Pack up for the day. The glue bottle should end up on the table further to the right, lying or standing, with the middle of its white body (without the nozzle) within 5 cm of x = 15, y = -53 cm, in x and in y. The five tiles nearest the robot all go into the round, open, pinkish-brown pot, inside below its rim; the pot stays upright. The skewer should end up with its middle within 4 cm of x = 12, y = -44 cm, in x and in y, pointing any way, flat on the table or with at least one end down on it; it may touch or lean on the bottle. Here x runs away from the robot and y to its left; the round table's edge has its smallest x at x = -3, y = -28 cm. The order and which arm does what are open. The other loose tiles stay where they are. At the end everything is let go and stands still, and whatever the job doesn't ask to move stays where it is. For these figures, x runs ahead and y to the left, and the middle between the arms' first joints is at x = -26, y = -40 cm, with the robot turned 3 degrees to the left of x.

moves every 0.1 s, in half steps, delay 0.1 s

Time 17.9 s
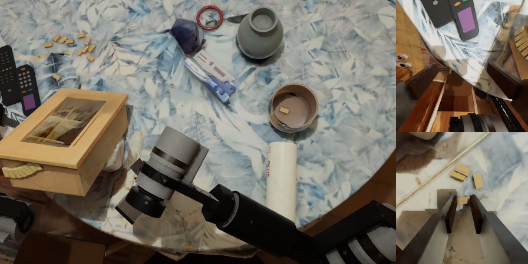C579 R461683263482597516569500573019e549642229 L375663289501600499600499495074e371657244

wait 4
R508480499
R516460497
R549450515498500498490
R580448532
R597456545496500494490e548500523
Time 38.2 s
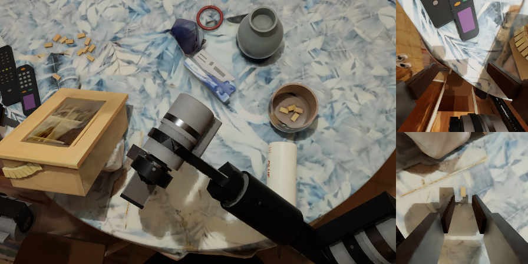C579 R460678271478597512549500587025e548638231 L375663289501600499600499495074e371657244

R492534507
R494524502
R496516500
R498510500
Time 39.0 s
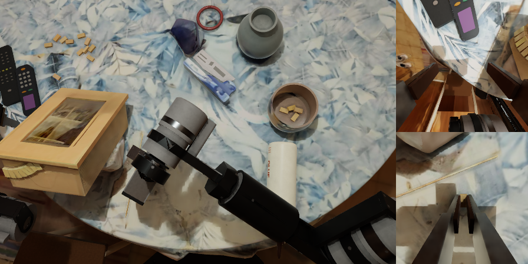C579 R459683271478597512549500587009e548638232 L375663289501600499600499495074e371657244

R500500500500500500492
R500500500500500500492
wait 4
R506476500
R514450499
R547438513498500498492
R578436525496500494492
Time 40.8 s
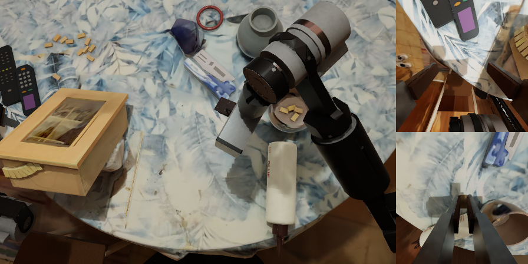C579 R515661290496600502549500587009e572632244 L375663289501600499600499495074e371657244

R609502543495500492492
R599522537
R568550525
R539572515e512546475
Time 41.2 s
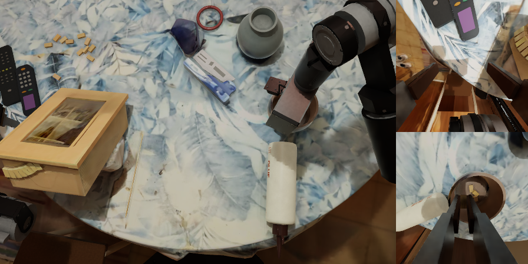C579 R535666298499600500549500587009e581635244 L375663289501600499600499495074e371657244

R518562505e492542474
R502546498
R500522498498500498514
R502506498498500498510
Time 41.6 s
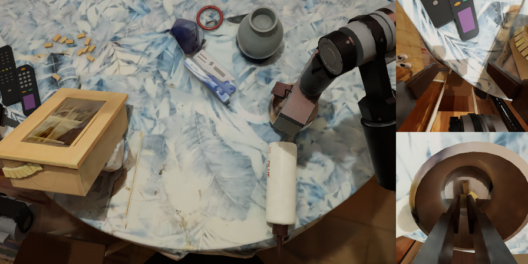C579 R537676299500600499549501587018e582641241 L375663289501600499600499495074e371657244

hold
hold
hold
hold
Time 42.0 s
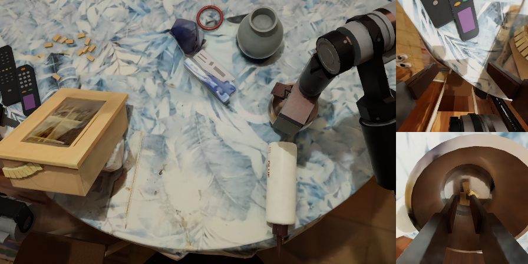C579 R537676299500600499549501587018e581640241 L375663289501600499600499495074e371657244

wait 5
R498476500
R498454500
R487432493502502502500
R475420484500506502500
R448442470498514506500e444484496
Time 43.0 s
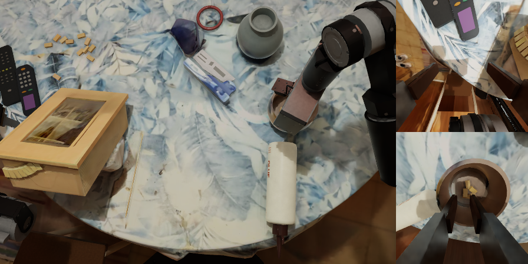C579 R533661296499600499552502585018e576637242 L375663289501600499600499495074e371657244

R425464455497522510500e429504481
R406492440493530515493
R399510435493536515494
R397520433493540517500
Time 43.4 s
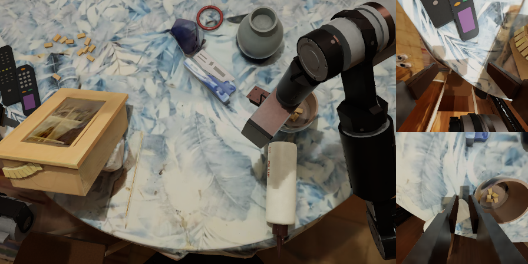C579 R516659285490599497568510572013e564639237 L375663289501600499600499495074e371657244

R395524433491542519500
R397524433489546521500
R397524433489548521500
R397524431491548521500e457548433
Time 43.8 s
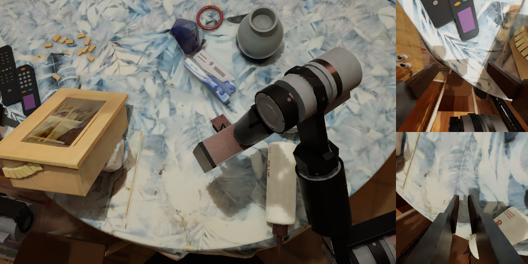C579 R494664271474596497587525543013e551648224 L375663289501600499600499495074e371657244

R397524431491548521500e469546434
R401524433491544519500
R399524431491544519500
R399524433491540519500e506534466
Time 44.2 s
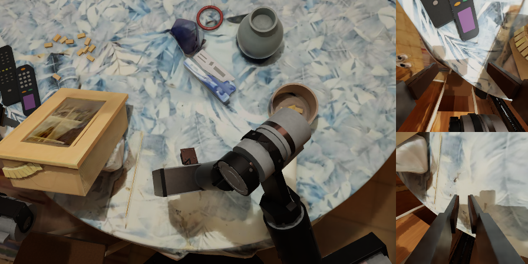C579 R468670255457590504590543504013e545658210 L375663289501600499600499495074e371657244

R403526435491536517500e510526477
R418524444495528510500
R428520449496520506500
R447512464496512506500e507498512
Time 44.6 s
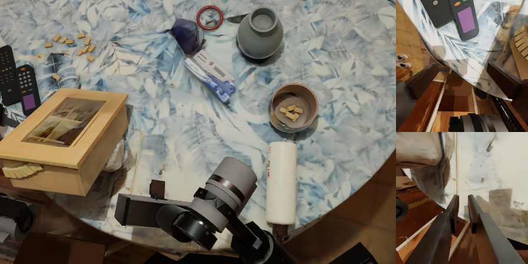C579 R452674245452587509586549485013e545661207 L375663289501600499600499495074e371657244

R468508478498506502500
R487504491
R496500496
hold
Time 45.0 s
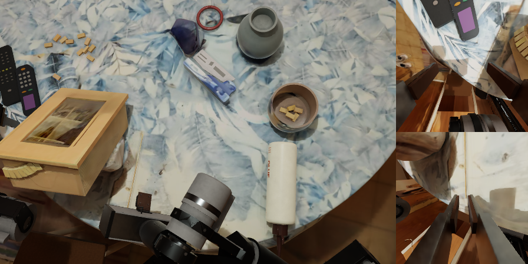C579 R448675242451587510585550483013e546661208 L375663289501600499600499495074e371657244

hold
R481512509500502502500
R461524519500504502500
R467530516e511478537
R477530512e508484528
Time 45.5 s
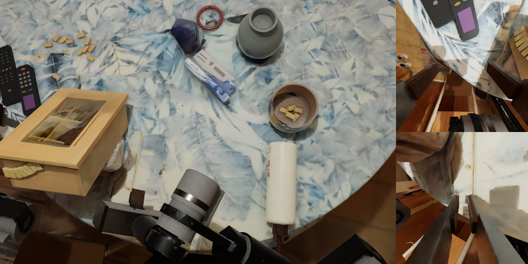C579 R442679244450586511584551482013e546659211 L375663289501600499600499495074e371657244

R486522507
R492514503
R494510500
R496506500e509490519
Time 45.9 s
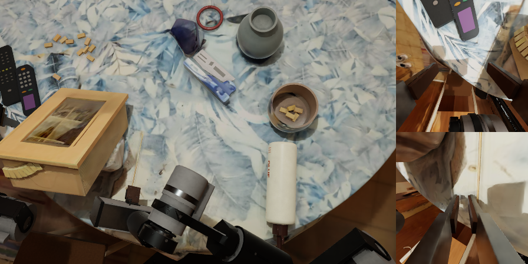C579 R440682245450586511584551481013e548657214 L375663289501600499600499495074e371657244

R508502501e520490527
R521502509
R523500506
R523500506
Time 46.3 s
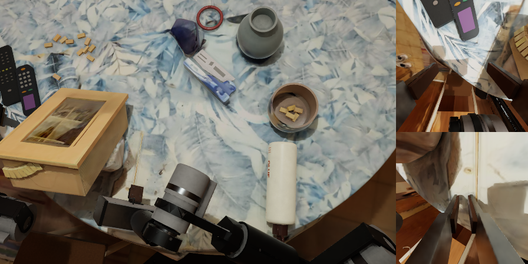C579 R443683246450586511584551482012e551657217 L375663289501600499600499495074e371657244

R523500506
R523502506e527498518
R523502506e527498520
R525500508
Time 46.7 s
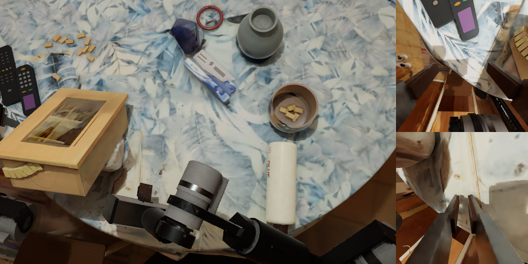C579 R448683247450586511584551482012e556658219 L375663289501600499600499495074e371657244

R523500506
R523500506
R522500504
R522500504
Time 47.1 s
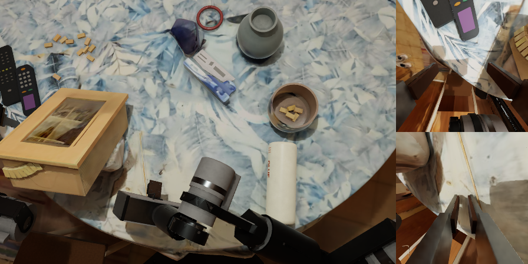C579 R452683248450586511584551482012e560659220 L375663289501600499600499495074e371657244

R523502506
R523502506
R523500506e523498512
R523500506e525498512
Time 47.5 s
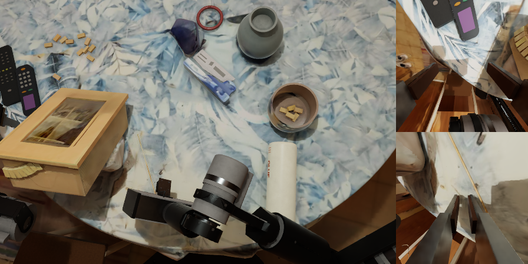C579 R458683250450586511584551482012e565660221 L375663289501600499600499495074e371657244

R523500506
R523500506
R523500506
R523502506
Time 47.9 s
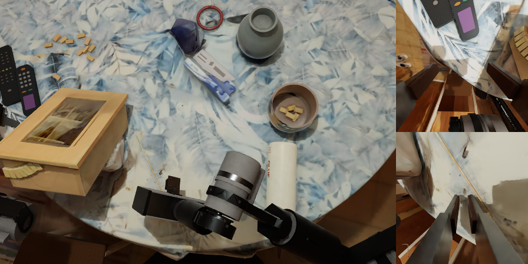C579 R462683251450586511584551482012e569660223 L375663289501600499600499495074e371657244

R522502504
R522500504
R512500503
hold
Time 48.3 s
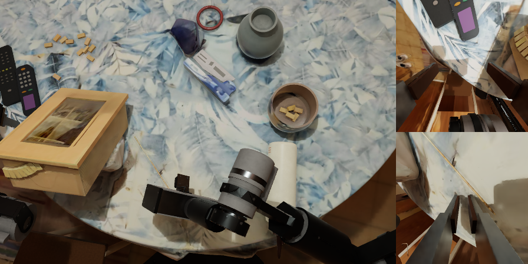C579 R466683252450586511584551482012e571661223 L375663289501600499600499495074e371657244

hold
hold
R500488498502496496500
R500474496503490492500
R506478498507470481500
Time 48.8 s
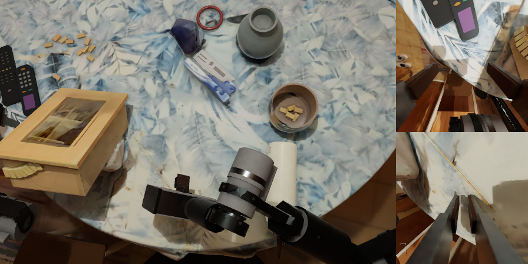C579 R466680251453588510586548485012e570657226 L375663289501600499600499495074e371657244

R514488499510452471500
R516492503512448467500
R516494503514448467500e451450521
R516494501514448467500e446460508
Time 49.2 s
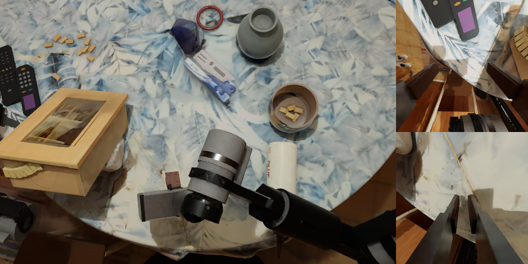C579 R471679251476597503593522529012e562644234 L375663289501600499600499495074e371657244

R514496499510448469500
R518496501510452471500
R520496503512456471500e460476497
R510498501507476483500e469496488
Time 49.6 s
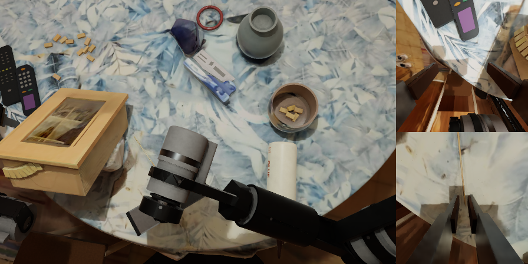C579 R475678252495600506581501559012e555638236 L375663289501600499600499495074e371657244

R498500496
hold
hold
R490510505500502500500
R483520511500504500500
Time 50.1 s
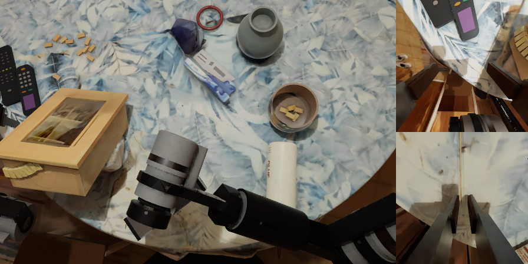C579 R474679252496600506580500560012e552638234 L375663289501600499600499495074e371657244

R486520507e480520475
R492518503e482528471
R494516498
R498510500
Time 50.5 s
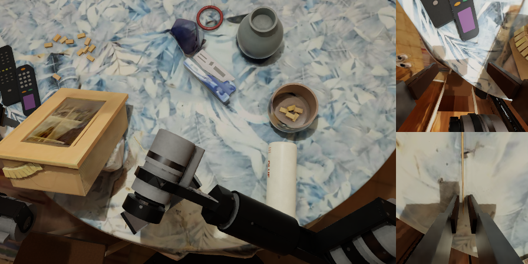C579 R471683253496600506581500559012e549641230 L375663289501600499600499495074e371657244

R500506500500500500494
R500504500500500500494e493514486
Re493512486
hold
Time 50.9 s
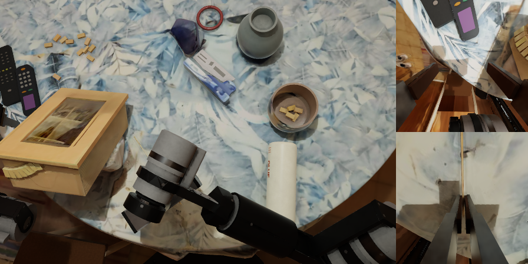C579 R471684253496600506581500559003e548642229 L375663289501600499600499495074e371657244

hold
hold
R500502500
R500504500
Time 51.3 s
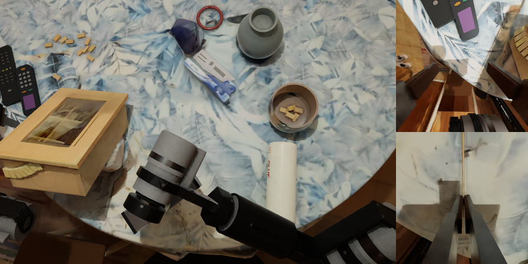C579 R471684253496600506581500559003e548643228 L375663289501600499600499495074e371657244

R500502500500500500496
hold
hold
hold
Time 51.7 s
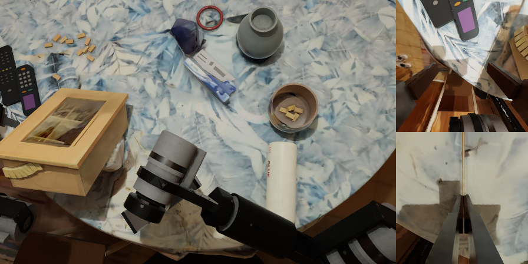C579 R471684253496600506581500559001e548643228 L375663289501600499600499495074e371657244

hold
R502500500500500500507
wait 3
R510488497500502500500
R520476493
R549478483500510500500
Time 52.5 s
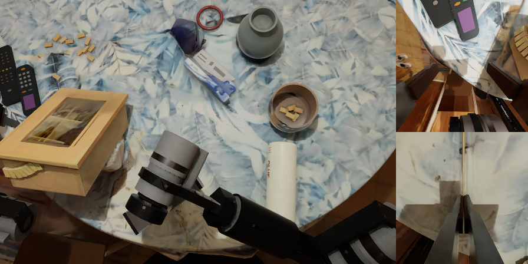C579 R476681251496600506582500557001e552646228 L375663289501600499600499495074e371657244

R576484475500518500500
R586492472500524502500e549554481
R590496470500528502500e548558473
R590500466498528500500
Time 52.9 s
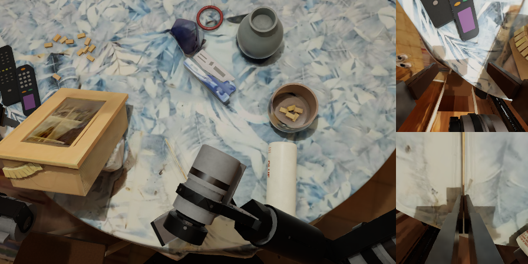C579 R492679246497600506590500544001e560652226 L375663289501600499600499495074e371657244

R590502468500526500500
R574506475500520500500
R561510480500514500500
R541514485500508502500
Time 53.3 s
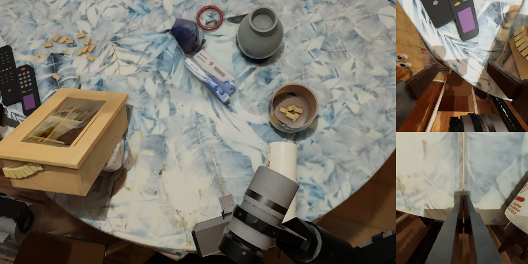C579 R509681240498600507596500529001e570661222 L375663289501600499600499495074e371657244

R525516490
R514514495
R504510500
R502508500
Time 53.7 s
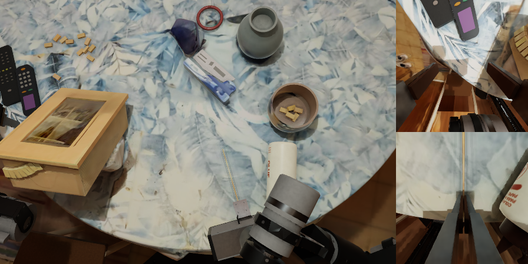C579 R511683239497600506596501528001e574664220 L375663289501600499600499495074e371657244

R502506500
R500502500500502498519
R500500500500502498519
R500500500500500500507e507496508
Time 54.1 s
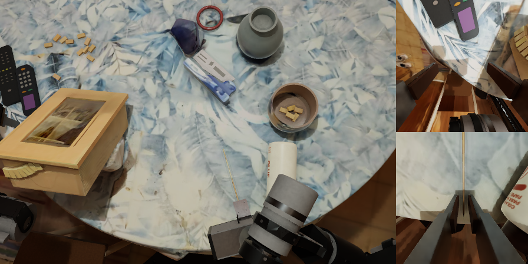C579 R511684239498600506596500528020e574664220 L375663289501600499600499495074e371657244

hold
hold
hold
hold
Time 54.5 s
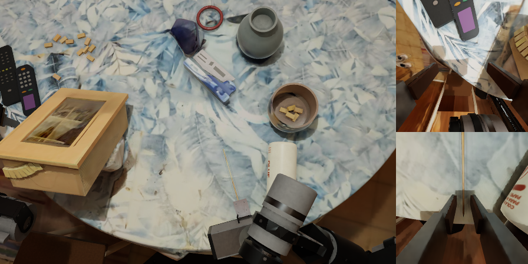C579 R512684239498600506596500527020e574664220 L375663289501600499600499495074e371657244

hold
hold
hold
R500482500
R500466500
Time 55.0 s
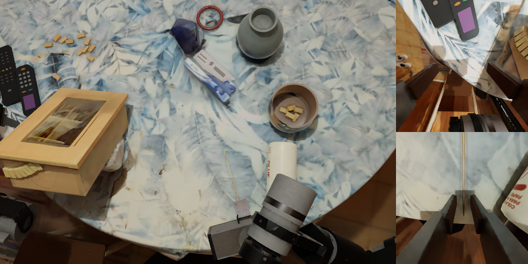C579 R512682239498600506596500528020e574663221 L375663289501600499600499495074e371657244

R498454500508490503500
R498448502517482507500
R498460502514484505540
R500472502510490503540
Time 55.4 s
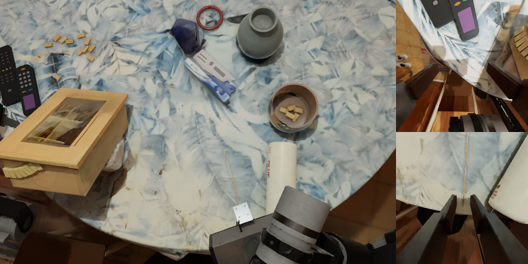C579 R511673239494599514593500536042e573659225 L375663289501600499600499495074e371657244

R500486500504496502532
R500496500502498500514
hold
hold
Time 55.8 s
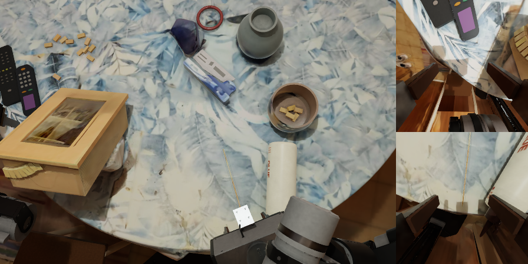C579 R511671239493598516592500538073e572658226 L375663289501600499600499495074e371657244

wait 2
R492484507
R485468511
R479454515
R475446520
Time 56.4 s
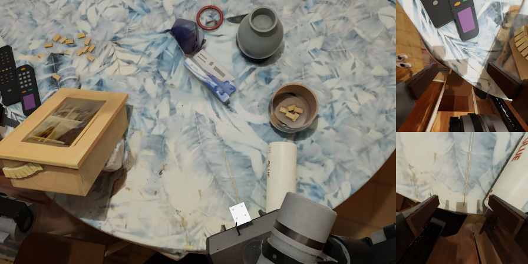C579 R508664242494598516592500538073e569653229 L375663289501600499600499495074e371657244

R479458515
R487472511
R494486504
R498496500
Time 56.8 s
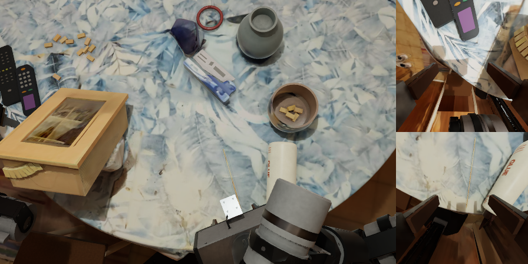C579 R506659243493598516592500538073e565649232 L375663289501600499600499495074e371657244

hold
hold
hold
hold
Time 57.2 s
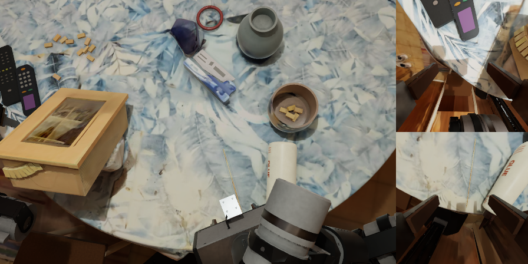C579 R506659243493598516592500538073e565648232 L375663289501600499600499495074e371657244

hold
hold
hold
hold
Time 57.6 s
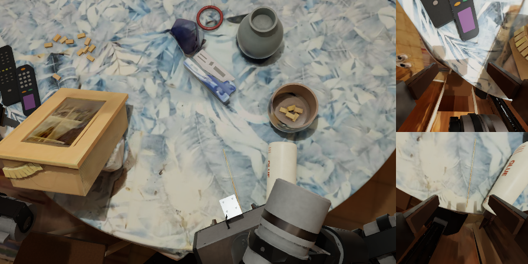C579 R506659243493598516592500538073e565648232 L375663289501600499600499495074e371657244

hold
hold
hold
hold
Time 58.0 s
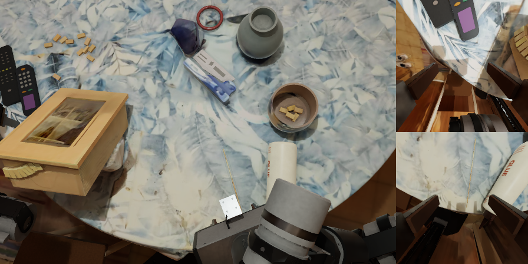C579 R506659243493598516592500538073e565648232 L375663289501600499600499495074e371657244

done
